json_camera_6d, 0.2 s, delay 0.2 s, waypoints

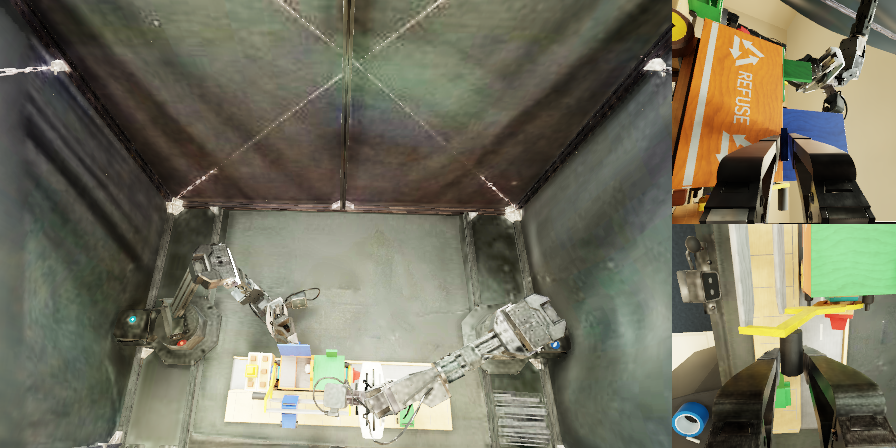R 58 421 946, -25 41 88, 4 -90 43, 16. L -109 323 1060, 63 48 -60, 1 -79 -62, 6. Camera 1240, 0 -44 -90
{"right": {"position": [0.058, 0.421, 0.946], "rotation": [-0.968, -0.139, -0.210, 0.035, -0.901, 0.432], "gripper": 0.016}, "left": {"position": [-0.109, 0.323, 1.060], "rotation": [0.773, -0.389, 0.502, 0.006, -0.785, -0.619], "gripper": 0.006}}

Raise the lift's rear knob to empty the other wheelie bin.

{"right": {"position": [0.051, 0.461, 0.955], "rotation": [-0.959, -0.167, -0.229, 0.048, -0.892, 0.450], "gripper": 0.000}, "left": {"position": [-0.110, 0.322, 1.057], "rotation": [0.776, -0.384, 0.500, 0.001, -0.792, -0.610], "gripper": 0.000}}
